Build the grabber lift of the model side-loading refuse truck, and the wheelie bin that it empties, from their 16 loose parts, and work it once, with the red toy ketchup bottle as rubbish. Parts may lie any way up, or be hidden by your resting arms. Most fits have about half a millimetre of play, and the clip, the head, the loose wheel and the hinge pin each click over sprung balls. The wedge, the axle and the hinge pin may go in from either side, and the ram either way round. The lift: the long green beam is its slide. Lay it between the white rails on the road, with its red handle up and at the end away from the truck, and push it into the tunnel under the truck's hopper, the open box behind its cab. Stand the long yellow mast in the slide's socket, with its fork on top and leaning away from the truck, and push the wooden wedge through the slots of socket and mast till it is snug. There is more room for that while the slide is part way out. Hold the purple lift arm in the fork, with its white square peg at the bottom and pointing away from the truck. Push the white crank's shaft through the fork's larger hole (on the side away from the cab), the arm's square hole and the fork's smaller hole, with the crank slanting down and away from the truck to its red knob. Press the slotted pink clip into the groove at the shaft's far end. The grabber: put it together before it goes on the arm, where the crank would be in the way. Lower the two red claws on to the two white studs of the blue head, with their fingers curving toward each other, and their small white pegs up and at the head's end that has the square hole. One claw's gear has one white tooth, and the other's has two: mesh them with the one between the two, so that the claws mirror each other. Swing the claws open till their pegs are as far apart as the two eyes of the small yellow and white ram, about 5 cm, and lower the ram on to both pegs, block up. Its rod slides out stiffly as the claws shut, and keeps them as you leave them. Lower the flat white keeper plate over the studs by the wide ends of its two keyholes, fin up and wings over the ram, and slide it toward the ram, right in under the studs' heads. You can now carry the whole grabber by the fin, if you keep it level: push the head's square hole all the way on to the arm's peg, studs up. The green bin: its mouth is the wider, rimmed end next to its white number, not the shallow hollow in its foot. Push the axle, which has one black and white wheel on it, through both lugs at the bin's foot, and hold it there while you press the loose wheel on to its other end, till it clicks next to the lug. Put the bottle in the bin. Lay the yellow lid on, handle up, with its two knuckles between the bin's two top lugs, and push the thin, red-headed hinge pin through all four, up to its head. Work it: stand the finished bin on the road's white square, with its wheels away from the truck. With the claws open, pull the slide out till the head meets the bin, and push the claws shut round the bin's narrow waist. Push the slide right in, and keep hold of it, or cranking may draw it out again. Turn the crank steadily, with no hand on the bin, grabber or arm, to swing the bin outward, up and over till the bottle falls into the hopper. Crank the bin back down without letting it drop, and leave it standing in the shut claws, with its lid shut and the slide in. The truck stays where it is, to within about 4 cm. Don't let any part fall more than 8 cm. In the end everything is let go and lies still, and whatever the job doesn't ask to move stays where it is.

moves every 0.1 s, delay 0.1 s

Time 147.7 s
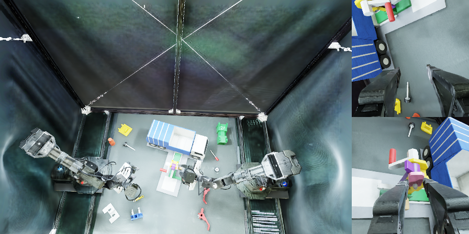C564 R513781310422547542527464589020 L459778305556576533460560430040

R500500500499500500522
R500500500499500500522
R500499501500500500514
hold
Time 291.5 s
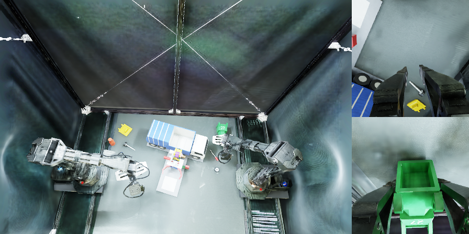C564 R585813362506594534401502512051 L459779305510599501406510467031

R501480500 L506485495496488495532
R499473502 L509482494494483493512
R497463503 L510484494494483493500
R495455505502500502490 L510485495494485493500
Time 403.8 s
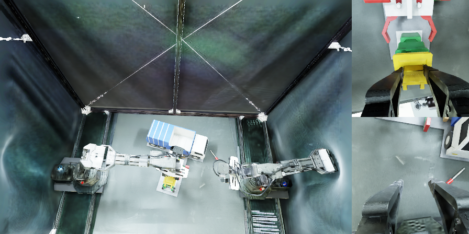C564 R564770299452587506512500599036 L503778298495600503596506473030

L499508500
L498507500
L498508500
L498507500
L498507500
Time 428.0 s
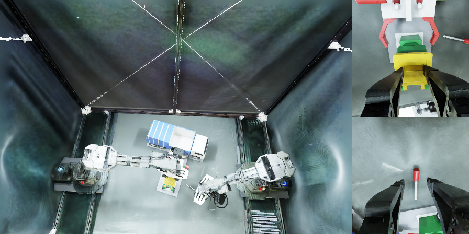C564 R548806286494600508446503416032 L503784298494600503596506472030

R500496497506500512500
R499495499503498506500
R497495502
R497495502
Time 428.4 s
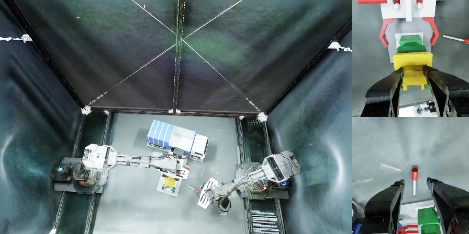C564 R548807284484598513446503416032 L503784298494600503596506472030

R497496502
R497496501
R498497501
R498497501
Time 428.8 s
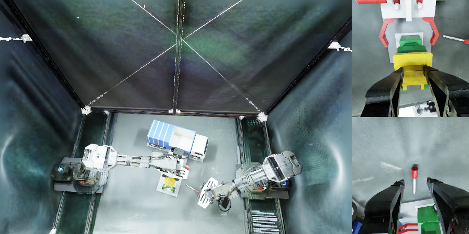C564 R548806285483598513446502416032 L503784298494600503596506472030

R498498501
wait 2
R498503500499501500500
R497508501
R496515501
R497520501
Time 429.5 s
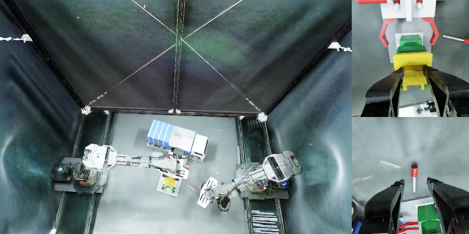C564 R547807285482598512445501416032 L503784298494600503596506472030

R499520501
R502515502
R502514502
R502514502
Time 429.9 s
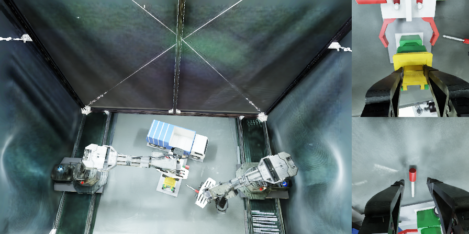C564 R545811285482598512445500416032 L503784298494600503596506472030

R502514502
R503514503
R503514503
R503514502
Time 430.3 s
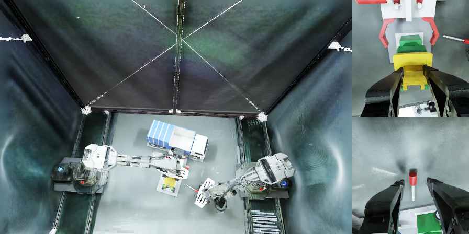C564 R545814285482598512445500416032 L503784298494600503596506472030

R503511502
R504508501
R504506502
R504505501
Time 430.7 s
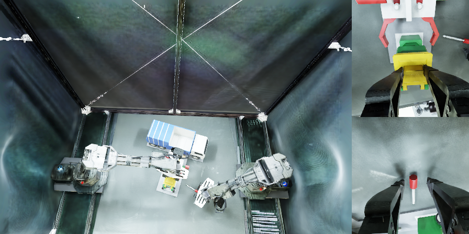C564 R545816286482598512445500416032 L503784298494600503596506472030

R505505501
R504505501
R503504501
R502503501
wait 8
R501501500499499500494
R501501500499499500494
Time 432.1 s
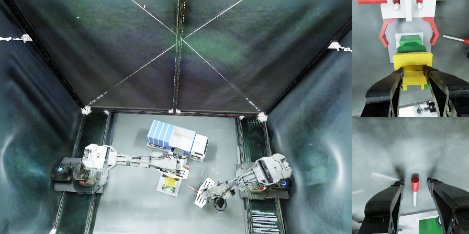C564 R545816286482598512445501416030 L503784298494600503596506472030

R501501501500500499487
R501501502500501499487
R501501501500500499488
R502501501500500499491
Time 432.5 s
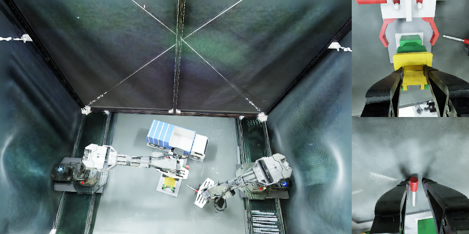C564 R545816285482598511446500416013 L503784298494600503596506472030

R501501502500500499492
R501501502500500499493
R501501501500500499495
R501501501501500500495
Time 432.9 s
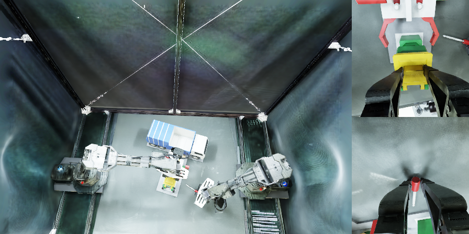C564 R545816285482598511446500416011 L503784298494600503596506472030

R501501501501500500504
R502501501
hold
hold
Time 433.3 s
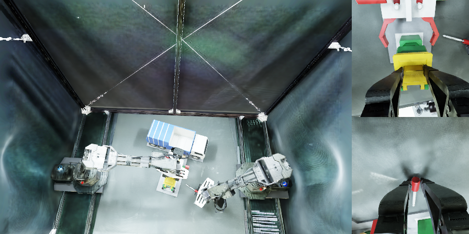C564 R545816285482598512446500416011 L503784298494600503596506472030

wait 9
R501494500
R500486500
R498479499
R494473497
R491478495498500504500
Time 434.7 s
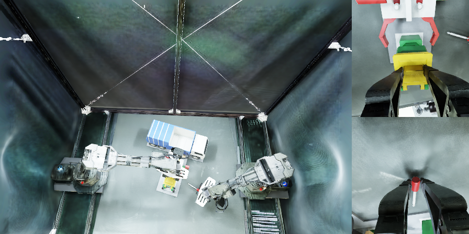C564 R547813287487598514445504416011 L503784298494600503596506472030

R491485494498499504500
R490489494498499504500
R490489494498499504500
R490489495498499505500
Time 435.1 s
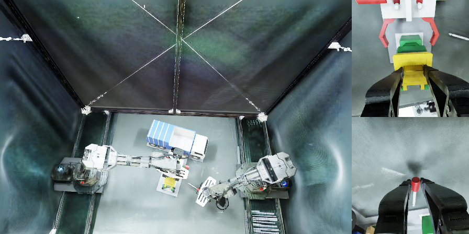C564 R547812287487598513445504417011 L503784298494600503596506472030

R490490494499499504500
R492492495499499504500
R495495497
R498498498
